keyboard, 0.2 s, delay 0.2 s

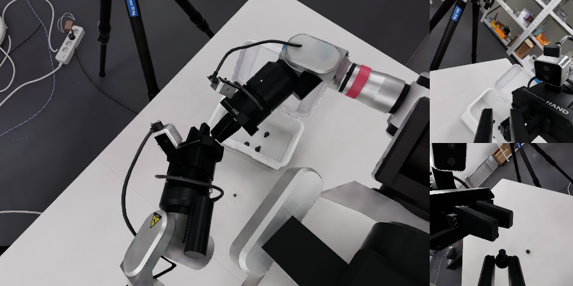R 11 669 235, -73 30 -61, -34 62 71, 14. L -31 639 230, 13 33 93, 80 -59 10, 18. Camera 940, 0 95 31, 100 0 0

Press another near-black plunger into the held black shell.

R> x14 L> a3 f1 s1
